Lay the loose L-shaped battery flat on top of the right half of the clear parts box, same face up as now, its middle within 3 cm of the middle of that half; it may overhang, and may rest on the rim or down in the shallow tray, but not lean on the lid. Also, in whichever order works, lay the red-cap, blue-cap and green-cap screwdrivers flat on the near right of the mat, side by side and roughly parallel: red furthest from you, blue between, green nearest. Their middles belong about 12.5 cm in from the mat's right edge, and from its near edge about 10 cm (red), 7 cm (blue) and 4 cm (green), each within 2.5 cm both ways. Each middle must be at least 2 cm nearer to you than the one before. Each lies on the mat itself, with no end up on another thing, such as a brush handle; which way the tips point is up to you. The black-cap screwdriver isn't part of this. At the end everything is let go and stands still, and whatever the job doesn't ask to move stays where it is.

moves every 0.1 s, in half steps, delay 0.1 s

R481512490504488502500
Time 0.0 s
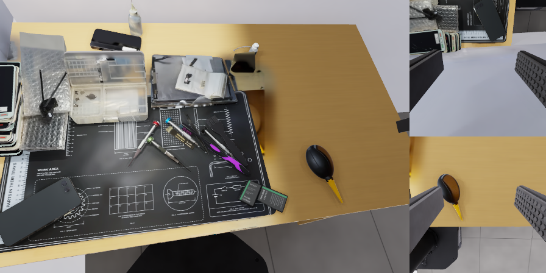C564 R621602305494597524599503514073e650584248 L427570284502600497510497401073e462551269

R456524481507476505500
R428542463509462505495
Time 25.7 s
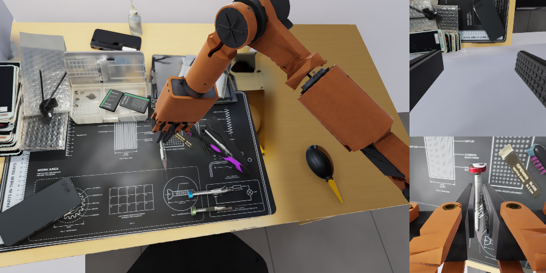C564 R503639309472596496593528526008e587568267 L427570284502600497510497401073e462551269

R543502459500414500500
R545502459500414498500
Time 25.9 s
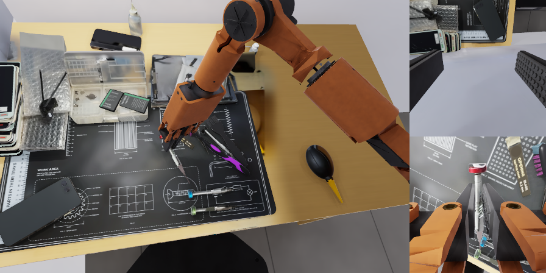C564 R507639304475596487579528555008e589567270 L427570284502600497510497401073e462551269

R545502461500414498500
R543502461498414500500
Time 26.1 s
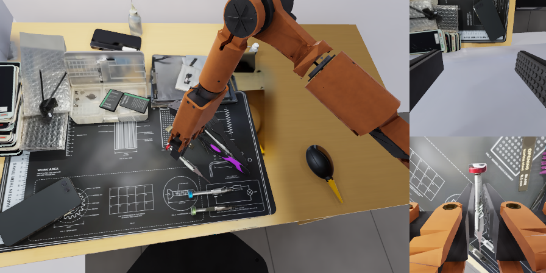C564 R512639300481596480556527578008e590565272 L427570284502600497510497401073e462551269

R543502459498414500500
R539514462500420498500
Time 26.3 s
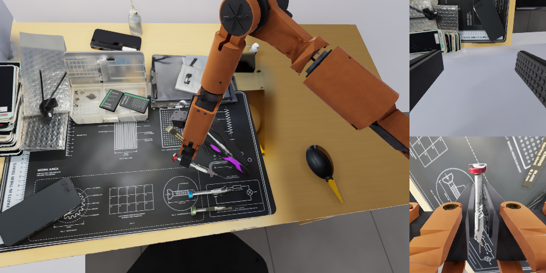C564 R517640296489596474527528592008e590563274 L427570284502600497510497401073e462551269

R536526466500426498500
R521536480500458500500
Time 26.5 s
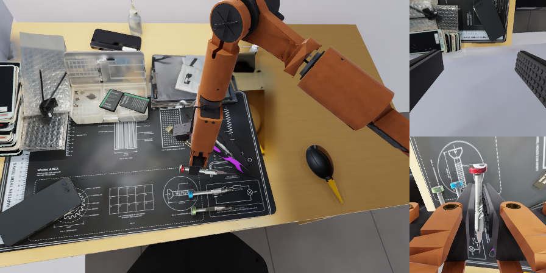C564 R521642292497596473499527596007e589563274 L427570284502600497510497401073e462551269

R505544495500492500500
R500536500
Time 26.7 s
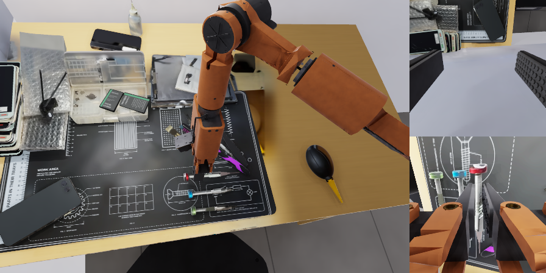C564 R523645290501596472488528595007e588563274 L427570284502600497510497401073e462551269

R500524498
R500512500500500500514
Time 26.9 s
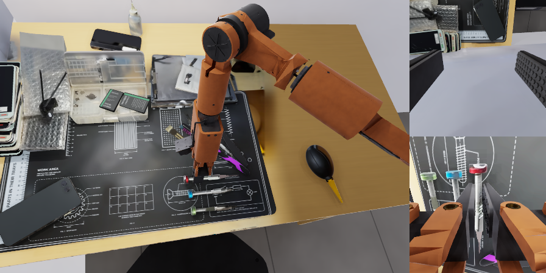C564 R523649290501596472488528595007e587563273 L427570284502600497510497401073e462551269

R500504500500500500513
R500502500500500500511
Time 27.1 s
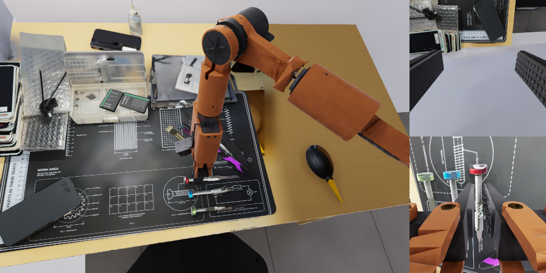C564 R523650290501596472489528595013e587563273 L427570284502600497510497401073e462551269

hold
hold
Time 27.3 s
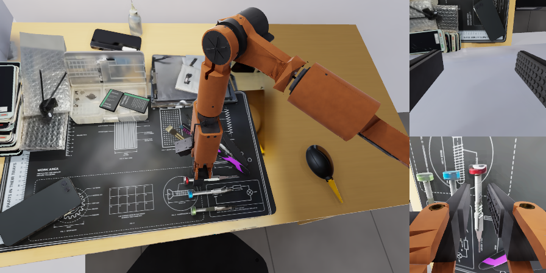C564 R523650290500596472489528595019e587563273 L427570284502600497510497401073e462551269

hold
R499474508
R498446514
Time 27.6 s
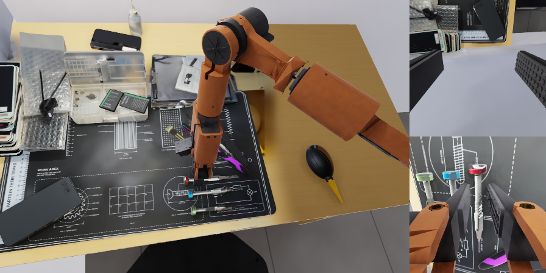C564 R523649290501596472489528595019e587563273 L427570284502600497510497401073e462551269

R521426523500500500515
R545416526500500500515
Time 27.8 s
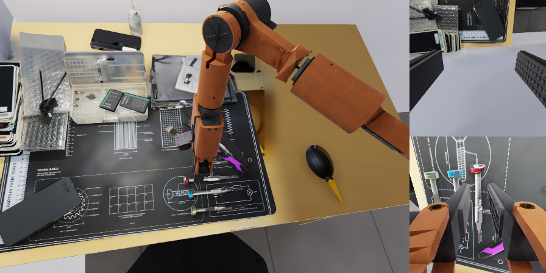C564 R523643292501596472488528595021e588562275 L427570284502600497510497401073e462551269

R562430524500500500528
R567446516500500500520
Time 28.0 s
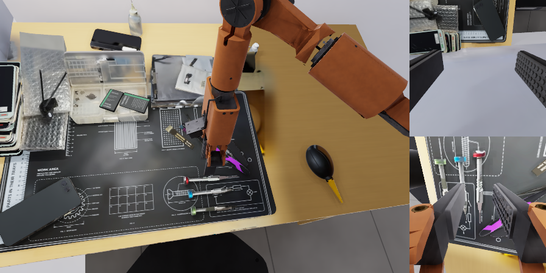C564 R528634295501596472488528595034e593561278 L427570284502600497510497401073e462551269

R569454514500500500529e550516506
R567458514500500500519e544516501
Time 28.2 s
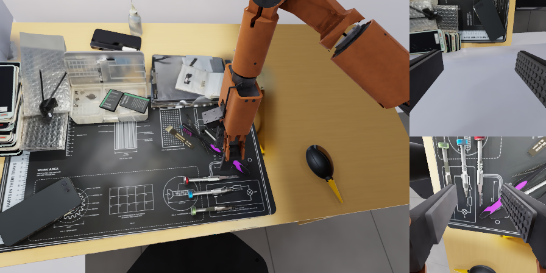C564 R535628296500596472488528595051e599562280 L427570284502600497510497401073e462551269

R547470510500502500518
R530480506500502500509
